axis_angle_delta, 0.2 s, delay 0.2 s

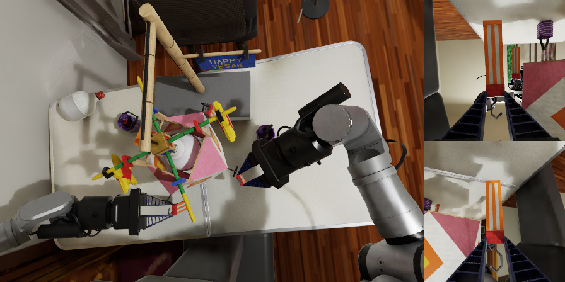R 264 -156 227, -36 68 -64, -88 -47 0, 29. L 175 50 220, 3 -94 -34, 100 3 0, 29. Camera 284 -201 903, 11 19 -98, 0 -98 -19

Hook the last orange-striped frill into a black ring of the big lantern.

right position: 1.2 0.4 0.0; rotation: -0.57 -0.02 0.82 1.0; gripper: 0.0
left position: 1.1 0.2 0.2; rotation: -0.51 -0.67 0.54 1.1; gripper: 0.0
